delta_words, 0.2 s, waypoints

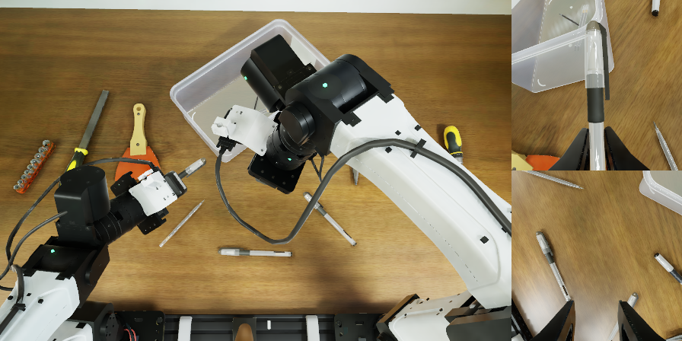R 24 539 204, -26 97 2, 40 8 91, 29. L -148 643 219, 52 55 66, 57 34 -74, 10. Camera 747, 1 93 36, 100 -1 0

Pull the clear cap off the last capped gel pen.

R left 10 up 1 near 1 tipnear 2 cw 1 tipleft 1 open 1 L right 23 up 17 away 2 tipaway 16 cw 16 tipright 1 close 10
